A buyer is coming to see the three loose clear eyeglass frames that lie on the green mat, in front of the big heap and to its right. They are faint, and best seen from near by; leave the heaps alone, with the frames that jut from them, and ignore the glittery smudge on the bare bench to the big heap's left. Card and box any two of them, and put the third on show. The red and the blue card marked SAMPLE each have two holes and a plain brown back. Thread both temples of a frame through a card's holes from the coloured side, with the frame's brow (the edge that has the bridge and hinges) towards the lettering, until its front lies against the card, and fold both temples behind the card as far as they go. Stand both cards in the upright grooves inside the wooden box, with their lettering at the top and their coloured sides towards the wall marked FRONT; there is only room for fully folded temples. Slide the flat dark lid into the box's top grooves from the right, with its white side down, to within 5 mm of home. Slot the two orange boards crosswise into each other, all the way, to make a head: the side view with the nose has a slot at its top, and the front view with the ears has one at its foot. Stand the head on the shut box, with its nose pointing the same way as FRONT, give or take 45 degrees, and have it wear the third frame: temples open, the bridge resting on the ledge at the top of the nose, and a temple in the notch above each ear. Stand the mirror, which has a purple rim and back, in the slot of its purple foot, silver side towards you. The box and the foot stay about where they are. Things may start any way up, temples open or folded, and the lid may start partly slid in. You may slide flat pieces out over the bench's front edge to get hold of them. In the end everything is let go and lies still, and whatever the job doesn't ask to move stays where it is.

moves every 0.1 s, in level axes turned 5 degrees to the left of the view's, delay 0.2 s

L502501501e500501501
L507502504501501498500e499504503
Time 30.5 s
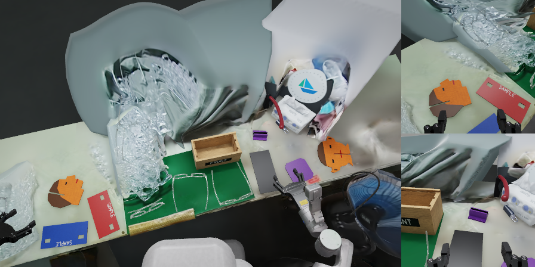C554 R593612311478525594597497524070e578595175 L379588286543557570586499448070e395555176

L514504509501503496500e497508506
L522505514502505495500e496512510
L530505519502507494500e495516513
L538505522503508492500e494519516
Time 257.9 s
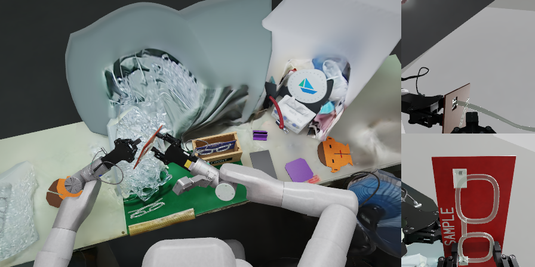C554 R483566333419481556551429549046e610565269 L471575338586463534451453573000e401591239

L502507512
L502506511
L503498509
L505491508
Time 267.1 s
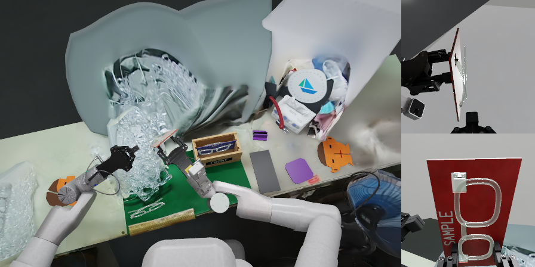C554 R490573337444475579581500558046e603582263 L471564326586463534451452573000e388576231

R505503503490503512490
R503504501492502508490
R501501500497500503490
hold
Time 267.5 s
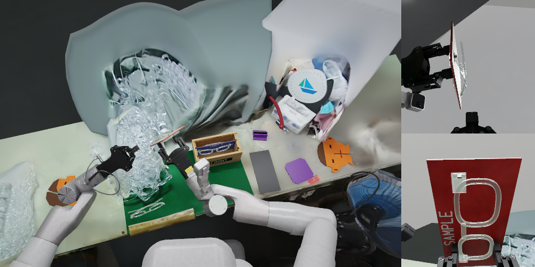C554 R491574337449477583582516555046e601585261 L471564326586463534451452573000e388576231

hold
hold
hold
L505499500499500499520
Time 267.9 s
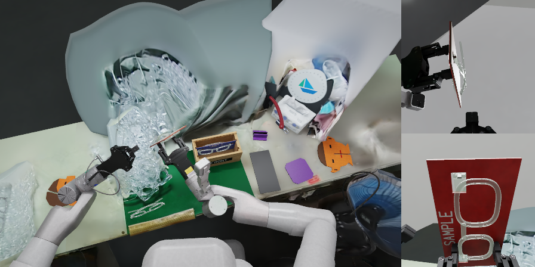C554 R491574337449477583581517556046e601585261 L471564326586463534451452573000e388576231

L509498499497501499520
L511498498497502499516
L510498498498502499500
L510499499498502499500
L509499499497501499500
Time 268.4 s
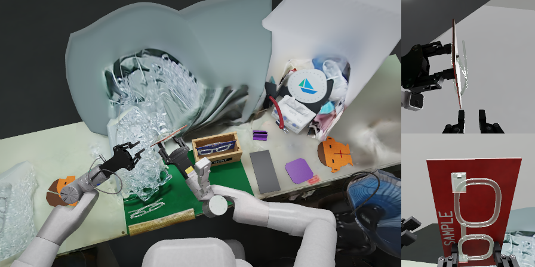C554 R491574337449477583582517555046e601585261 L474563326586462534451456575020e389577232

L508499498
L507500498498502500500
L506502498
L506501499498501499500
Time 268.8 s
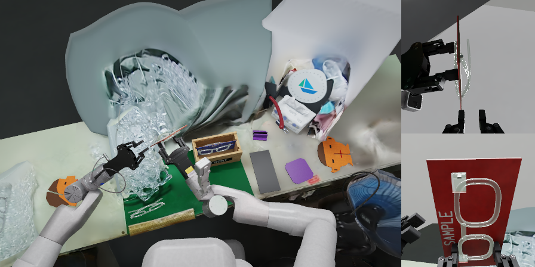C554 R491574337449477583582517555046e601585261 L477562326586462534452458577020e389577232

L506501499
L506500499
L506500499499501500500
L506500499498502500500
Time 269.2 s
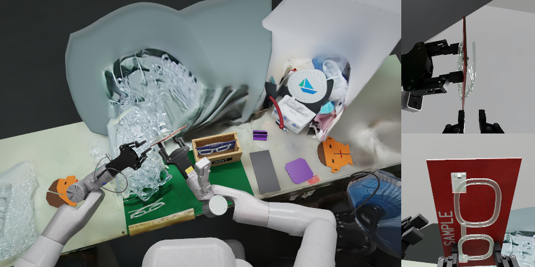C554 R491574337449477583582517555046e601585261 L479562326586462534452460578020e390578233

L506500498
L506500498
L506501499498501499500
L506500499
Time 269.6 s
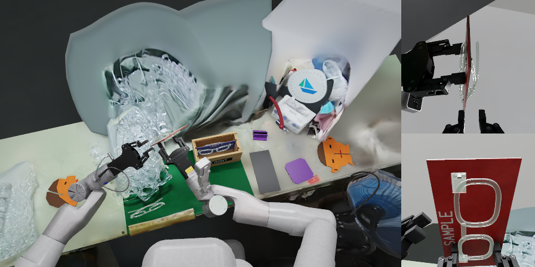C554 R491574337449477583582517555046e601585261 L480561326586462533453461579020e390578233

L506500498
L504500498
L502501499
L502502500
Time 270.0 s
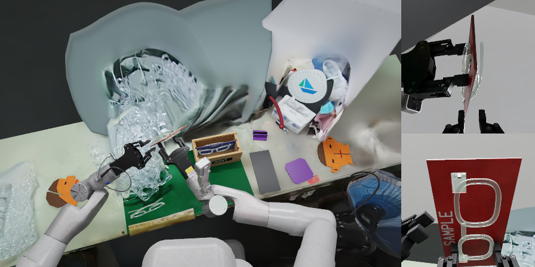C554 R491574337449477583582517555046e601585261 L482561326586461533452463580020e390579234

L502502500
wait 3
L502501501501501501500
L504502502502501502500
L505501503502500502500
